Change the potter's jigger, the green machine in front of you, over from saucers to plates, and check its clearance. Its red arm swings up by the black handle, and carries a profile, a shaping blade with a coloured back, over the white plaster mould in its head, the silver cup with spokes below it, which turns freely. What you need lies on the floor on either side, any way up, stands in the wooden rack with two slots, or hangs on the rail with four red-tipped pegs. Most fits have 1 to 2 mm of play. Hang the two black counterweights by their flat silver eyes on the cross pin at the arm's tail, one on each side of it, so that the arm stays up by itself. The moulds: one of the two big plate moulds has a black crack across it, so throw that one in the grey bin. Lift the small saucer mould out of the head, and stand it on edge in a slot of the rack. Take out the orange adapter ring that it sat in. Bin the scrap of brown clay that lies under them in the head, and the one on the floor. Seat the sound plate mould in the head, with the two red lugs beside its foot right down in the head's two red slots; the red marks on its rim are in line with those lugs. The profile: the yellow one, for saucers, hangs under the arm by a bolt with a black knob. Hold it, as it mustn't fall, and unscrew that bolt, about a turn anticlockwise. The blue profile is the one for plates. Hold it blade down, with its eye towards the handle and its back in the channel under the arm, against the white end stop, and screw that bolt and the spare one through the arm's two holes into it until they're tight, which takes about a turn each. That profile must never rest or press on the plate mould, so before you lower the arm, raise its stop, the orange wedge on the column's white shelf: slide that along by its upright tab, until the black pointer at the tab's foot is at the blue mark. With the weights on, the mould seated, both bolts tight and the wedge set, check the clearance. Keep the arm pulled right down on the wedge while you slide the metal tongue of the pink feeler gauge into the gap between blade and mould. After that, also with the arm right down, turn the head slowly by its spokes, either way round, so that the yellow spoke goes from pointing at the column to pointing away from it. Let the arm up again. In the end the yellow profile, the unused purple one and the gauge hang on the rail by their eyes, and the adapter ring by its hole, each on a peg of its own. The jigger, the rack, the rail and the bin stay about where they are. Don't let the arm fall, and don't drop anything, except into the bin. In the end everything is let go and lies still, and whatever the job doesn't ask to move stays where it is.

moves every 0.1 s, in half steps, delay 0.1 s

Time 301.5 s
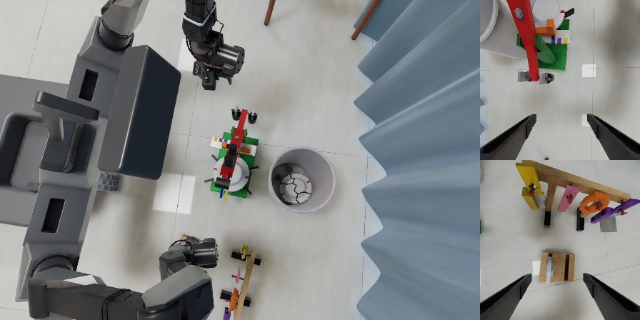C581 R460718200504597476480477405070 L481689343512599502401512511070

L496508515
L496508515504498499500
L494508515
L494508513
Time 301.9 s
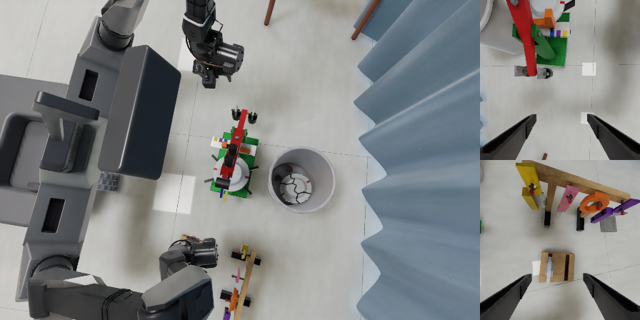C581 R460718200504597476480477405070 L481691346512599505401512510070

L497504509
L498502502
hold
hold
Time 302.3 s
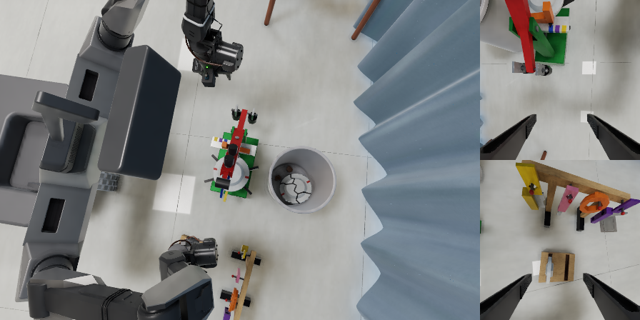C581 R460718200504597476480477405070 L481691347512599506401512510070

hold
hold
hold
hold
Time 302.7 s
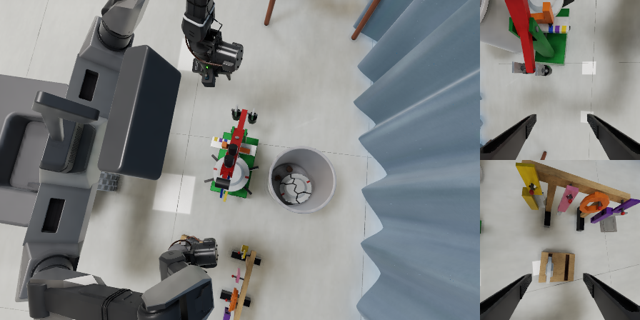C581 R460718200504597476480477405070 L481691347512599506401511510070

hold
hold
hold
hold
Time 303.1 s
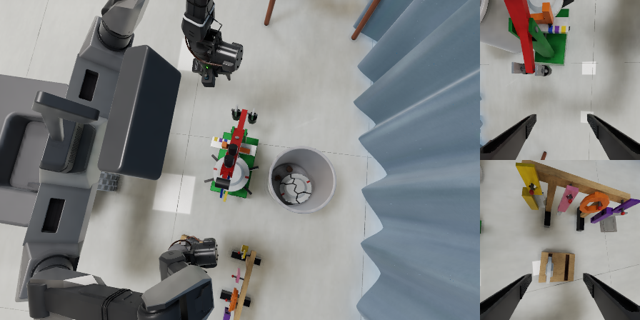C581 R460718200504597476480477405070 L481691347512599505401511510070

hold
hold
hold
hold
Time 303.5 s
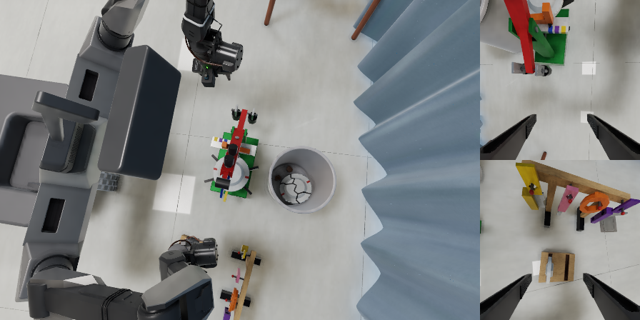C581 R460718200504597476480477405070 L481691347512599505401511510070

done
